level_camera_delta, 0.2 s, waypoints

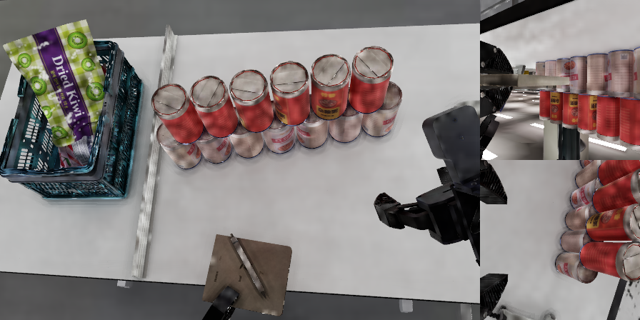R 154 664 213, -19 85 49, 93 0 36, 84. L -148 787 72, 57 0 82, 0 -100 0, 12. Camera 866, -15 91 38, 99 16 0

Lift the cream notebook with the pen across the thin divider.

R500500500500500500501 L496499500500500500488
